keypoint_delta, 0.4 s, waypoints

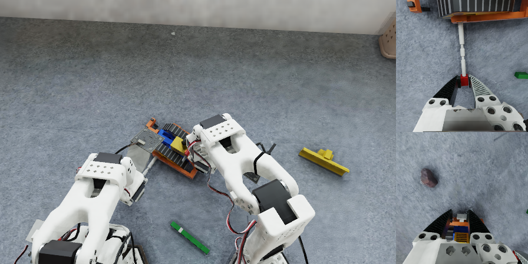R 29 530 167, 1 100 -2, -52 -1 -85, 15. L -96 532 116, 0 100 -1, 85 -1 -52, 11. Camera 553, 3 91 41, 100 -3 0

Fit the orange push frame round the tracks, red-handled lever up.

R500500500492500487508500512 L504500509491501505510501493
